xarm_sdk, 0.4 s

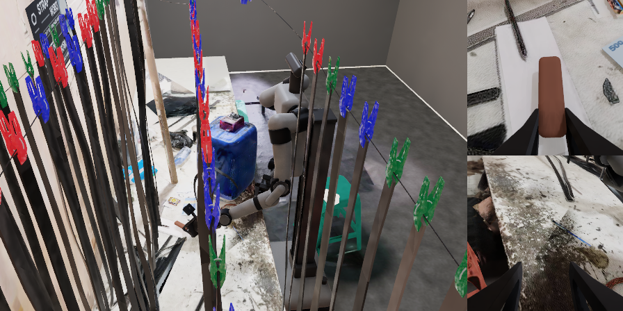R 135 93 92, 38 88 -28, 92 -36 14, 42. L 495 170 25, 64 -50 -58, -64 -77 -4, 23. Camera 381 1594 1405, -6 -82 -56, -100 8 0
right.set_servo_cartesian([135.3, 93.0, 91.7, 152.8, -71.9, 94.8])
right.set_gripper_position(396)
left.set_servo_cartesian([495.0, 170.4, 25.2, -176.3, -54.3, -42.7])
left.set_gripper_position(215)

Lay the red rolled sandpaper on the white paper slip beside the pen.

right.set_servo_cartesian([135.1, 93.2, 91.8, 152.8, -71.9, 94.8])
right.set_gripper_position(405)
left.set_servo_cartesian([498.5, 167.6, 18.8, -176.4, -54.2, -42.7])
left.set_gripper_position(1)
